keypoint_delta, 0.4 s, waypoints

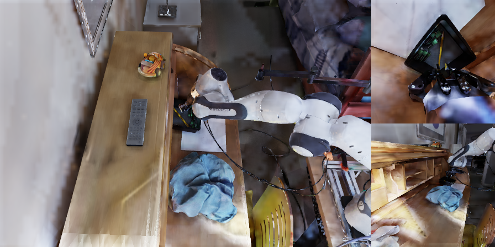R 4 1120 971, -39 89 23, -76 -17 -63, 21. Camera 1209, 1 79 62, 100 -1 0

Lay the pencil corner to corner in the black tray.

R539456460491497505493499475
